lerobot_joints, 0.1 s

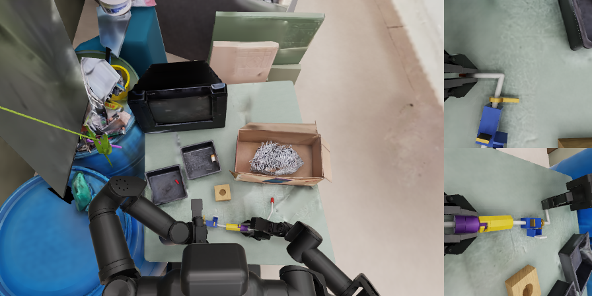R joints 19 -55 23 -125 -5 21 42, 235 -130 20, 9 70 -71, 99 -13 0, 26. L joints 95 153 44 -134 148 -34 67, 208 83 19, 5 10 -99, 8 -99 -9, 7. Camera 76 -7 1314, 38 -1 -92, 2 -100 2
{"right_j1.pos": 19.2, "right_j2.pos": -54.8, "right_j3.pos": 23.0, "right_j4.pos": -125.2, "right_j5.pos": -4.8, "right_j6.pos": 21.0, "right_j7.pos": 41.9, "right_grip.pos": 24, "left_j1.pos": 95.4, "left_j2.pos": 152.9, "left_j3.pos": 43.6, "left_j4.pos": -134.0, "left_j5.pos": 148.5, "left_j6.pos": -34.0, "left_j7.pos": 66.6, "left_grip.pos": 7}

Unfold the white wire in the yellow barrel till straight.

{"right_j1.pos": 19.2, "right_j2.pos": -54.8, "right_j3.pos": 23.0, "right_j4.pos": -125.2, "right_j5.pos": -4.8, "right_j6.pos": 21.0, "right_j7.pos": 41.9, "right_grip.pos": 0, "left_j1.pos": 90.9, "left_j2.pos": 152.6, "left_j3.pos": 41.6, "left_j4.pos": -132.8, "left_j5.pos": 148.9, "left_j6.pos": -22.4, "left_j7.pos": 64.4, "left_grip.pos": 0}
